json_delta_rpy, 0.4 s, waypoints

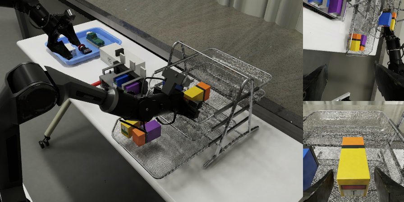R 523 -309 181, 94 8 -33, 9 -100 1, 55. L 339 59 246, 30 -73 -62, 23 -57 79, 69. Camera 4 -789 704, 49 63 -61, 79 -61 1

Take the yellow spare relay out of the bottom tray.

{"right": {"position": {"x": -123.0, "y": -7.2, "z": 10.1}, "rotation": {"roll": 2.4, "pitch": -7.5, "yaw": -2.4}, "grip": 0.56}, "left": {"position": {"x": -0.1, "y": 0.0, "z": 0.0}, "grip": 0.70}}
